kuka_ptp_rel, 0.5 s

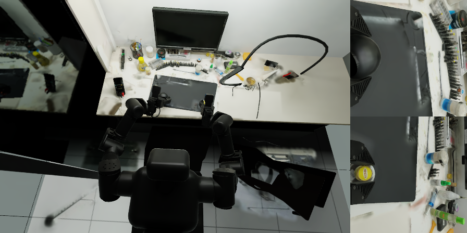R joints -18 -24 7 -116 -72 66 -57, 563 -225 62, 74 -4 -67, -5 -100 1, 29. L joints -38 23 -29 -98 72 67 46, 600 72 40, 65 -18 -73, -27 -96 1, 71. Camera -2 -25 1170, 37 1 -93, 5 -100 2

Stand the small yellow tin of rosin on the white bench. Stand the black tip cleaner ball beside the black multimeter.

R: PTP_REL {A1 -0.87, A2 0.55, A3 -0.84, A4 -0.20, A5 -1.63, A6 1.48, A7 -1.63}
R: GRIP(14.6)
L: PTP_REL {A1 -0.24, A2 0.15, A3 1.30, A4 -0.81, A5 1.68, A6 1.51, A7 1.37}
L: GRIP(56.6)
